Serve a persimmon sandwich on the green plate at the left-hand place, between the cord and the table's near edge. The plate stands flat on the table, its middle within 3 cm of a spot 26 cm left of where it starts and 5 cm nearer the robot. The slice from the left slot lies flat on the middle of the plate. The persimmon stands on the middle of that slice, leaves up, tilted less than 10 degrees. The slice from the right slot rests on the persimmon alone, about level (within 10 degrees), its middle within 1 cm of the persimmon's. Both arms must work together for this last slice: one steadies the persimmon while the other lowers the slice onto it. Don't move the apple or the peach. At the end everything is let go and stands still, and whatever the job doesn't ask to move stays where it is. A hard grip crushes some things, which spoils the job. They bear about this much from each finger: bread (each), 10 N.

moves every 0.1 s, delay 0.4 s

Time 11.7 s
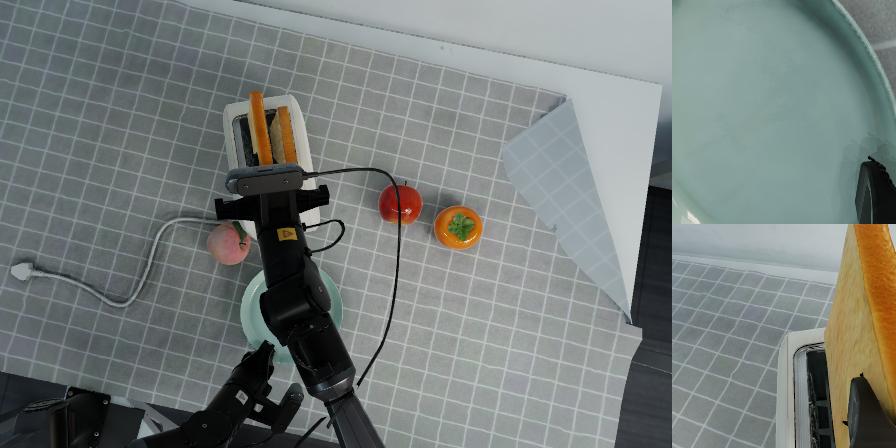C584 R474660289476551582597519516012 L468717214522589539456545422005

L466505495501492502496
L462508495501491502496
L454510494501489502496
L466508497501492502496
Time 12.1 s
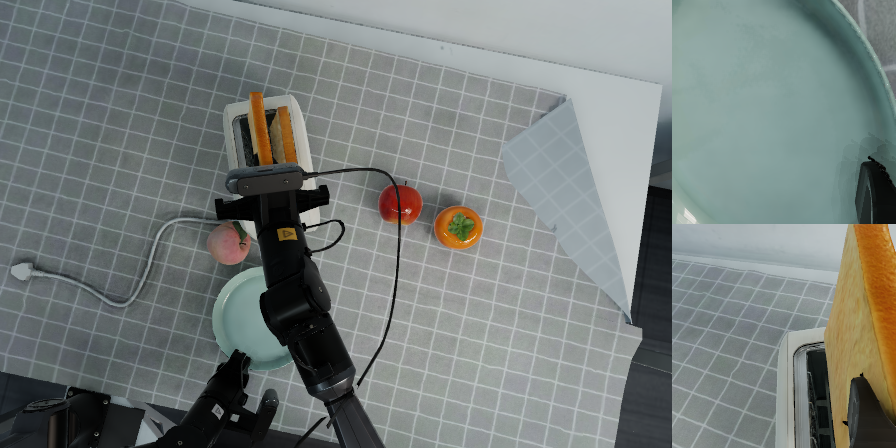C584 R474661289476552582597519516012 L457717210518589541465545418005

L468509503502492502496
L470511507502492502496
L468512508502492502496
L476510507501494502496
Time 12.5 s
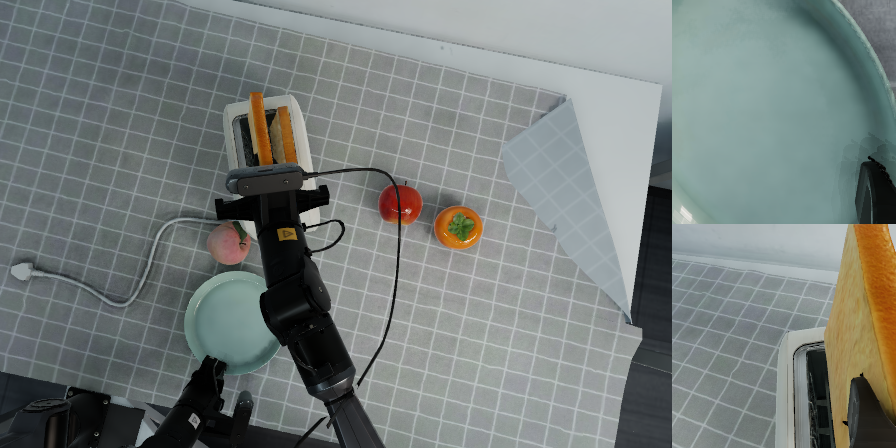C584 R474661289476552582597519516012 L446718208514590542473544414005

L481508507501497501496
L484507508
L484507508
L486507507
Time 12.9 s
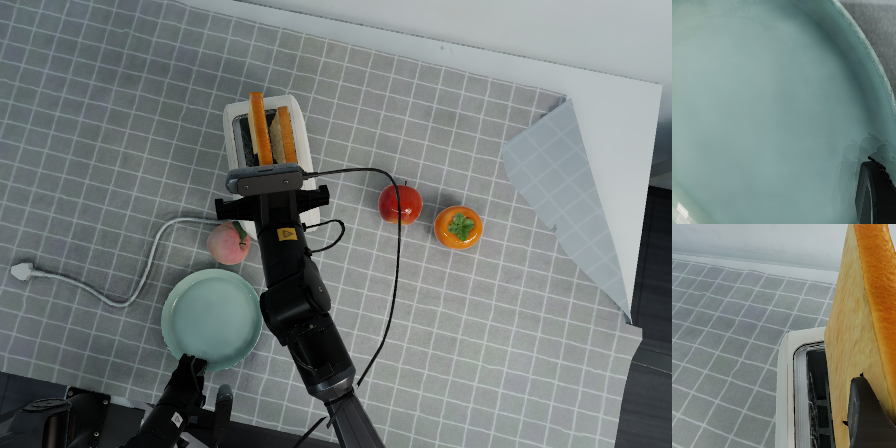C584 R474661289476552582597519516012 L437721209510590543480545413005

L487506506
L490505505
L490505505
L489506505
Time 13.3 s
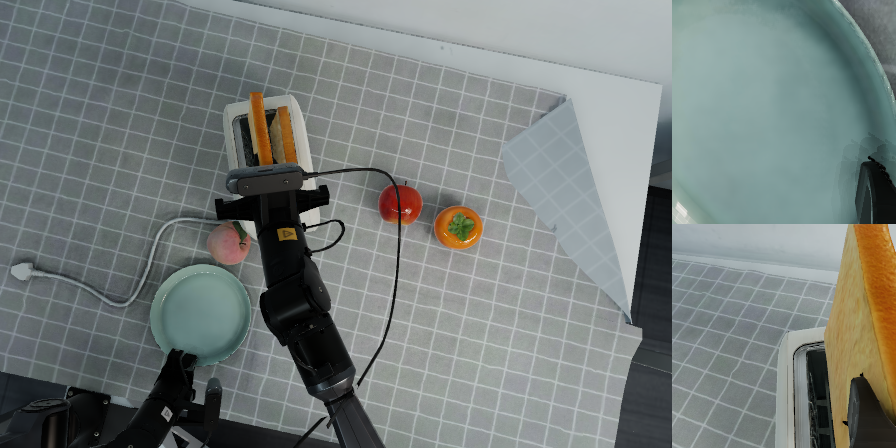C584 R474661289476552582597519516012 L433722210509589544482545412005

L488506506
L489506505
L491506503
L493505501
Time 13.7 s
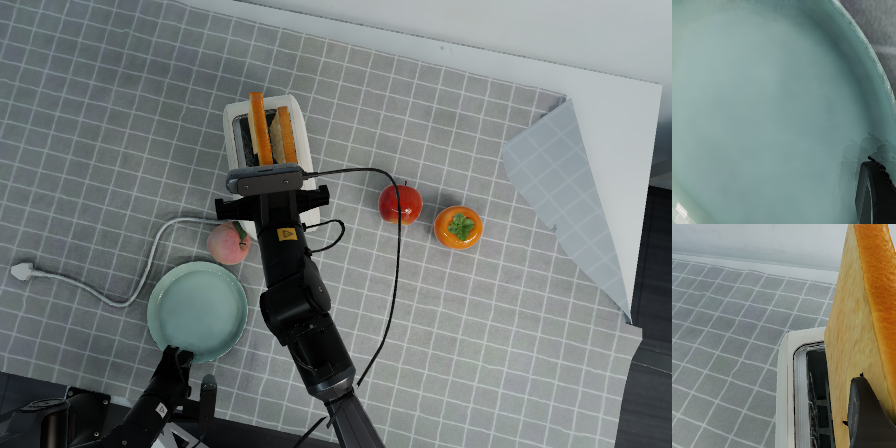C584 R474661289476552582597519516012 L431723212510589544482545413005

L493505501
L493505501
L493505500
L494504500
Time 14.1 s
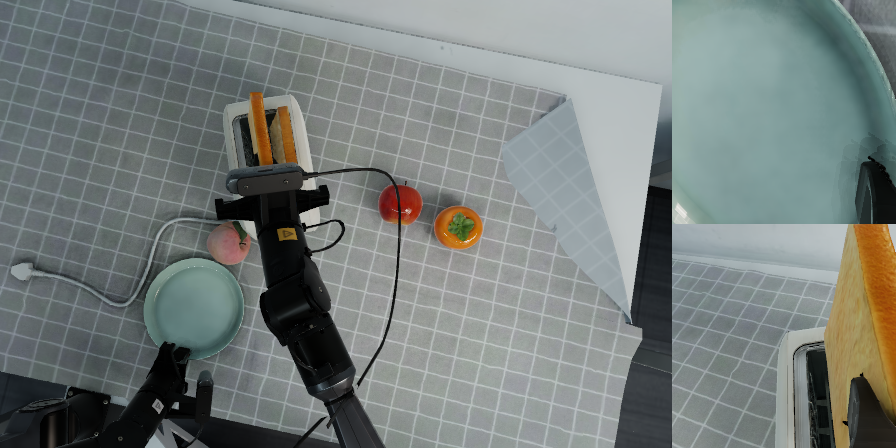C584 R474661289476552582597519516012 L430723213510589545483546413005

L495504500
L496503499
L497502499
L498502499
